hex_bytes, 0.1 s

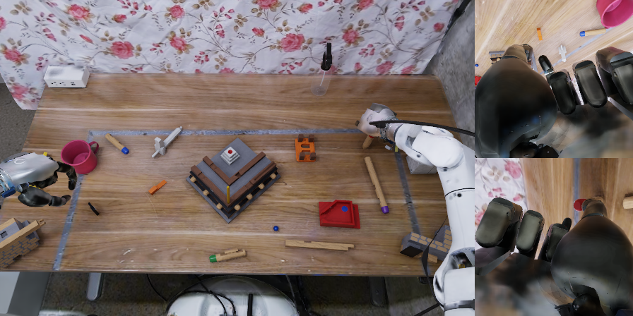R 418 923 608, 40 88 26, 54 1 -84, 29, tips 1 -152 239, 2 -190 240, 9 -150 145, 31 -152 139, 49 -153 126. L -391 779 345, 33 94 -4, 8 2 100, 15, tips -30 158 223, -29 182 220, -17 159 128, 3 163 122, 21 171 111. Camera 1041, 0 87 49, 100 0 0

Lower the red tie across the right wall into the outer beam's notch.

8017ED8268008087F6AF680080080080080080080080080080080080080080080081A8007F07F38377FAD118008008007FD80C805800800800800800800800800800
